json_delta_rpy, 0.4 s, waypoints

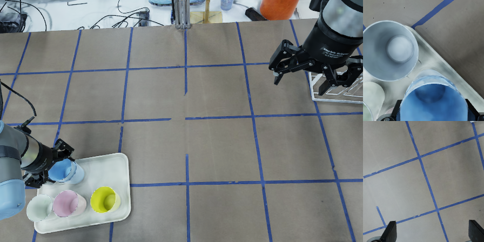R 454 -250 356, -1 3 -100, -31 -95 -2, 85. L 349 379 100, 0 -1 -100, 80 -59 1, 75. Camera 181 -17 792, 42 4 -91, -1 -100 -5

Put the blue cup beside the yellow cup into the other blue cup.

{"left": {"position": {"x": 0.0, "y": 0.0, "z": -5.3}, "grip": 1.00}}
